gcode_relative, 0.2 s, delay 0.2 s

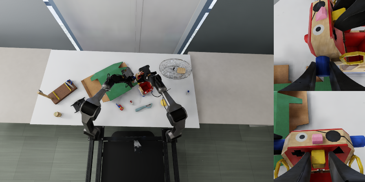R 446 -67 186, 50 30 -81, 51 -86 0, 26. L 432 16 162, 38 -62 -68, -86 -51 -1, 20. Camera 0 0 1108, 32 -2 -95, 3 -100 3

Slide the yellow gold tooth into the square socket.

T1 G91 G1 X-26.4 Y-3.6 Z12.8 A3.1 B-1.5 C-0.6 S36.4
T2 G91 G1 X-0.8 Y-0.7 Z0.3 A0.0 B-0.1 C-0.3 S0.0
